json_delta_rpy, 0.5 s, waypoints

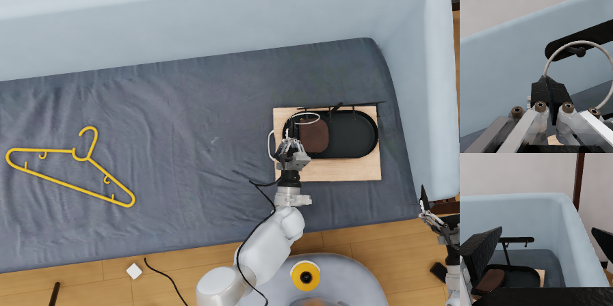R 373 -271 361, 100 3 -1, 3 -100 -6, 97. L 610 26 177, 98 -18 11, -13 -93 -33, 3. Camera 325 245 1459, 17 -3 -99, -13 -99 0

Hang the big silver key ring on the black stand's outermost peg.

{"left": {"position": {"x": -0.5, "y": 0.3, "z": -1.4}, "rotation": {"roll": 0.0, "pitch": 0.0, "yaw": 0.4}, "grip": 0.22}}
